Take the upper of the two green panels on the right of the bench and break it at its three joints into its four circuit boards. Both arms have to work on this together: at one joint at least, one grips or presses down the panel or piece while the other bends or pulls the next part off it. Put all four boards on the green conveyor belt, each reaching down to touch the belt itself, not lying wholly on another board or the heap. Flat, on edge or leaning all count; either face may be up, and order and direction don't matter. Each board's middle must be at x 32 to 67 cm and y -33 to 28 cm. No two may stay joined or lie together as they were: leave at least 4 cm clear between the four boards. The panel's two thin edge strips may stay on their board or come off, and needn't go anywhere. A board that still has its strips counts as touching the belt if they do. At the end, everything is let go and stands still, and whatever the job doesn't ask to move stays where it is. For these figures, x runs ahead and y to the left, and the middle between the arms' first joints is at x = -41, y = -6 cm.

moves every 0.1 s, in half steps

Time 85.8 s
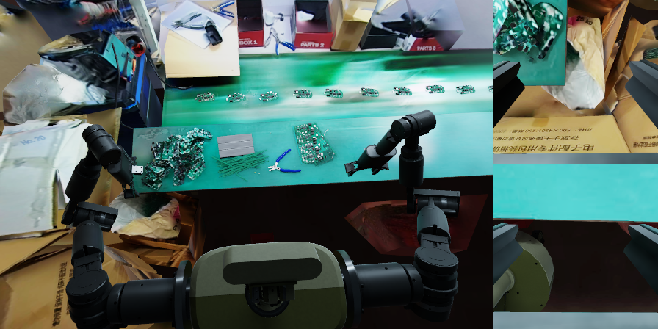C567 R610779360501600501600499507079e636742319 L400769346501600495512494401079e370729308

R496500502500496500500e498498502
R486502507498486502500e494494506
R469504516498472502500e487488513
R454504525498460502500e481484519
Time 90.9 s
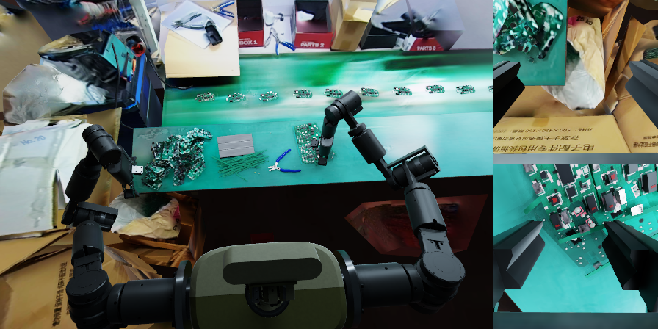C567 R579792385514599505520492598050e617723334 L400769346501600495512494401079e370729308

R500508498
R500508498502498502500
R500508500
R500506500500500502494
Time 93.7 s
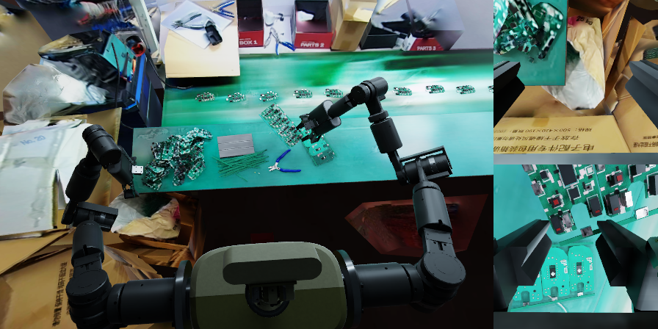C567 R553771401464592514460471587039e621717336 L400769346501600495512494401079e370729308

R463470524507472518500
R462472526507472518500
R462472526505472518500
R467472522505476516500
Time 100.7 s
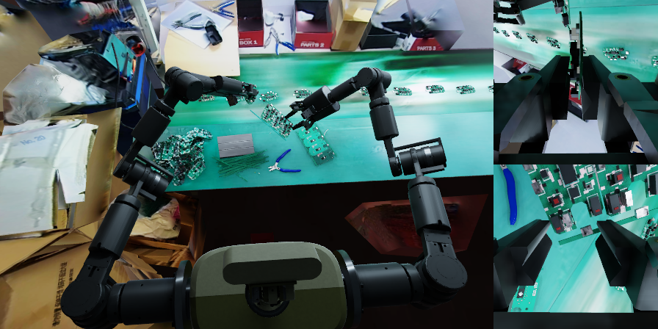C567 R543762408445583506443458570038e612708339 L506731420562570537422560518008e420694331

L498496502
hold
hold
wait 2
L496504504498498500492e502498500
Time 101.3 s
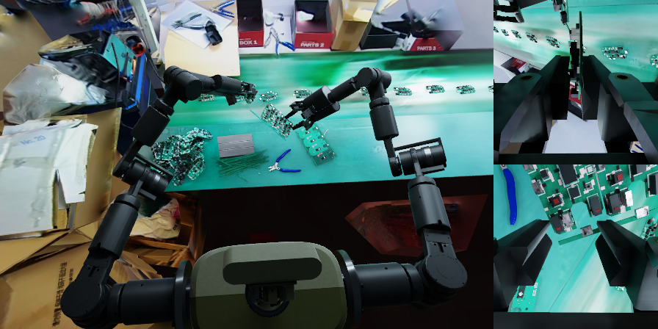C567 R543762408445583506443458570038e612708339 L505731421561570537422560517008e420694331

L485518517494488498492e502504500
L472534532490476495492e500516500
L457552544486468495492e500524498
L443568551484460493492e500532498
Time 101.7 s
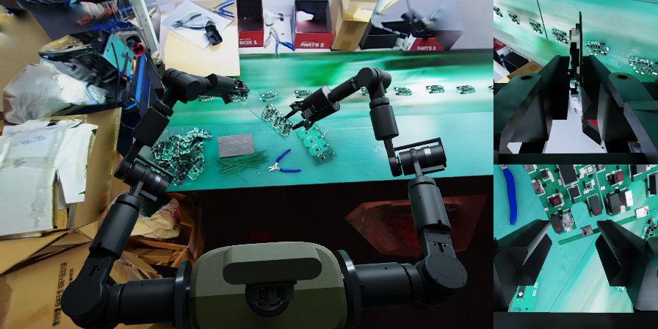C567 R543762408445583506443458570038e612708339 L497739429556571542423563495008e420697331

L433580554482454493492e498540498
L425590554482450493492e500538496
L419594549483448491492e498544494
L417598543485450491492e498544494
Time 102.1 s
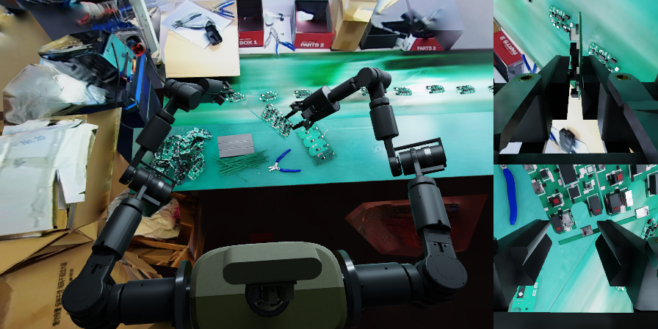C567 R543762408445583506443458570038e612708339 L481758440543574552437565459008e420706330

L418598535487450491492e498542492
L422594525489454491492e498542492
L427588518488460493492e500536492
L437576510490464493492e502530492
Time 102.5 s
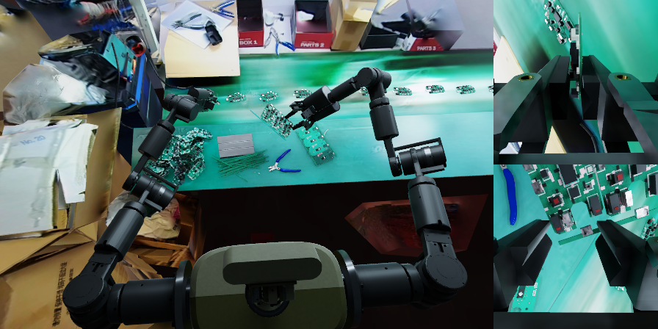C567 R543762408445583506443458570038e612708339 L463778445528577557460564434008e419714328

L452560505494472494492e498530492
L464548504496480498492e498522494
L478528501498488498492e500510496
L492508500e498508498
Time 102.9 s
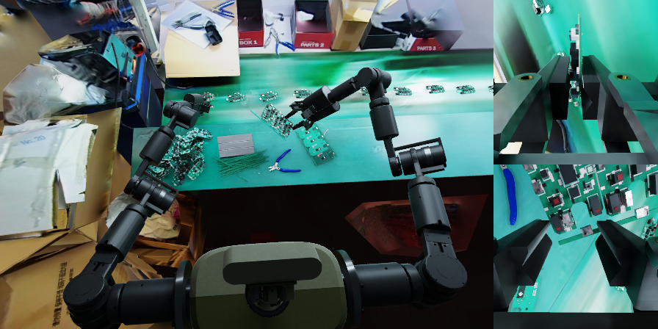C567 R543762408445583506443458570038e612708339 L457786446523577559471563428008e419718327

hold
hold
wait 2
L500512500
L500522500
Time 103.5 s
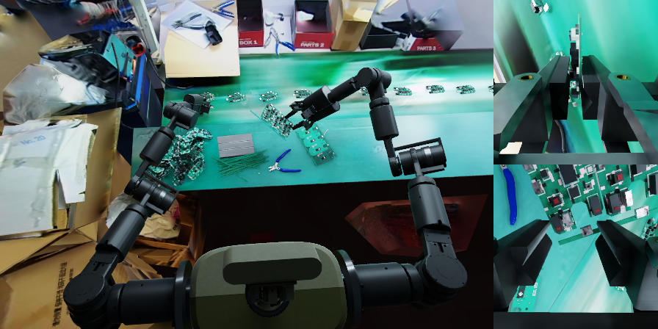C567 R543762408445583506443458570038e612708339 L457787446523577559471563428008e419719327

L500520500
L502512500
L502506500500500500540
L500502500500500500540
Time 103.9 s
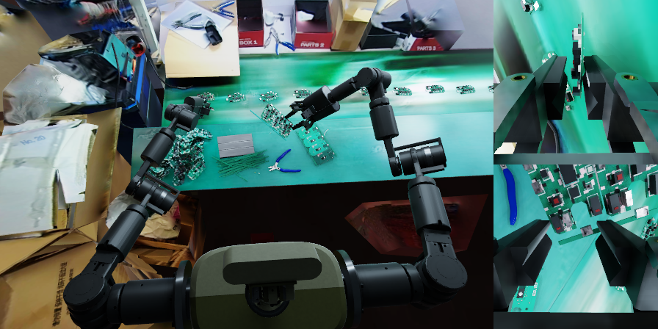C567 R543762408445583506443458570038e612708339 L456790446523578559472563428023e419719326

L500500500500500500540
L500500500500500500540
L500500500500500500530
L500500500500500500519
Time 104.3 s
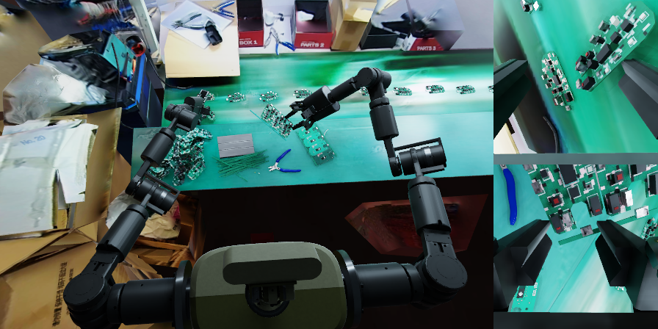C567 R543762408445583506443458570038e612708339 L456790446523578559472563428073e420719326

L500500500500500500507
hold
hold
hold
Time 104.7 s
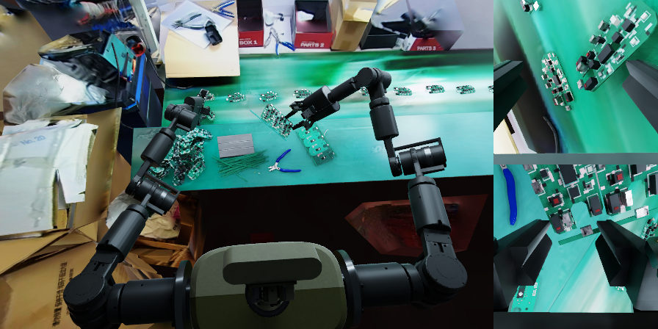C567 R543762408445583506443458570038e612708339 L456790446523578559472563428076e419720326

L499496490
L497494480
L495496476e463536488
L498496474e463528490
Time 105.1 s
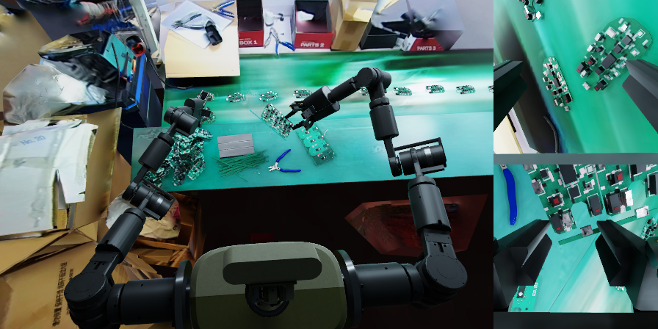C567 R543762408445583506443458570038e612708339 L458788442524577559472564428076e415726324

L498496474
L503490476
L512478467
L523468457
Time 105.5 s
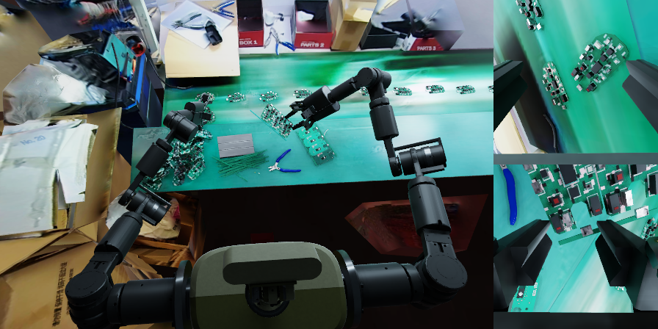C567 R543762408445583506443458570038e612708339 L460784435524577559472564428076e410732321

L539456448506510500473
L552450443510520499473
L554450441510518497480
L556448441510516497500
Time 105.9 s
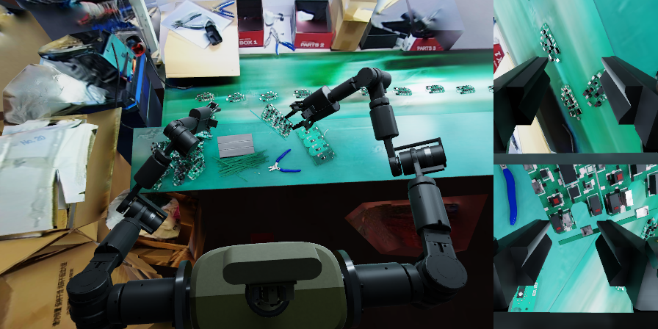C567 R543762408445583506443458570038e612708339 L471773423532572561465569437045e407739317

L558446439510518497505e485518487
L558446441510516499500e489512491
L558448441510516499500
L558446441512518497500
